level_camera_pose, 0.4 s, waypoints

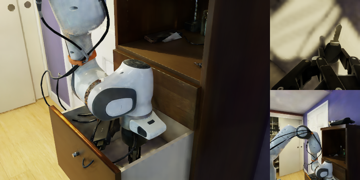R -2 606 647, -1 100 0, 2 0 100, 32. Camera 513, 0 46 89, 100 0 0
R500652412499600500502500600032

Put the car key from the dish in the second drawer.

R502651413500600500503500600000
